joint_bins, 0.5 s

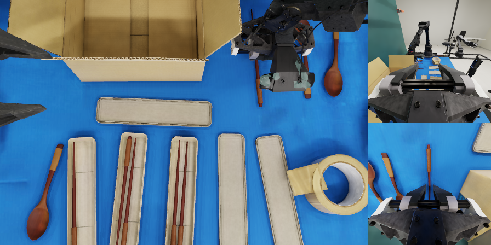R joints -26 12 31 3 44 -122, 153 -154 21, -1 7 -100, -5 100 7, 16. L joints -1 -53 68 -2 -14 -1, -3 180 298, -1 -100 -1, -100 1 3, 61. Camera -135 12 681, 21 -2 -98, 1 -100 2

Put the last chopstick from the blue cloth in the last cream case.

128 132 126 128 128 128 58 128 128 128 128 128 128 255
